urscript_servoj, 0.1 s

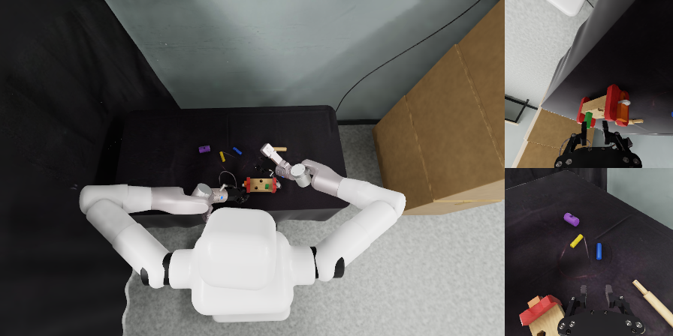R joints 80 57 -113 -107 74 7 -4, 443 -81 111, 49 63 -60, 79 -62 0, 34. L joints -91 50 122 -127 81 -19 -19, 288 -6 118, 19 -62 -76, 81 54 -24, 26. Camera 19 -23 1189, 35 -2 -94, -4 -100 1
servoj([1.3879, 0.9899, -1.9655, -1.8750, 1.2856, 0.1253, -0.0706]) # right
rq_move(134) # right
servoj([-1.5899, 0.8645, 2.1323, -2.2101, 1.4179, -0.3238, -0.3318]) # left
rq_move(162) # left

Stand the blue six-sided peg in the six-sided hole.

servoj([1.3687, 0.8650, -1.9385, -1.7747, 1.3316, 0.1374, -0.1077]) # right
rq_move(132) # right
servoj([-1.5330, 0.8869, 2.0724, -2.2107, 1.1461, -0.2506, -0.4303]) # left
rq_move(159) # left
